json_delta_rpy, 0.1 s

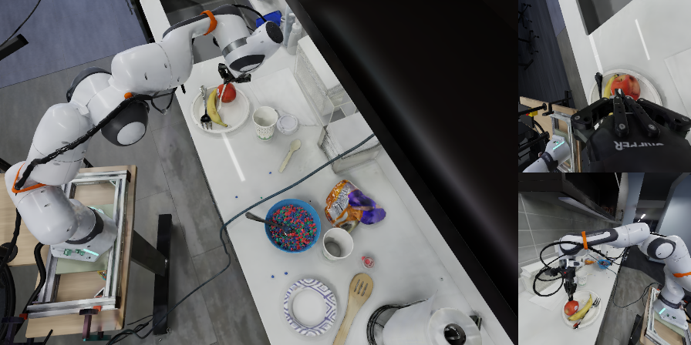R 485 500 106, -48 26 -84, 86 -4 -51, 4. Camera 553 -354 1067, 2 44 -90, 100 -7 -1

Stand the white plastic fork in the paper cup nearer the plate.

{"arm": {"position": {"x": 2.5, "y": 3.6, "z": 4.6}, "grip": 0.00}}
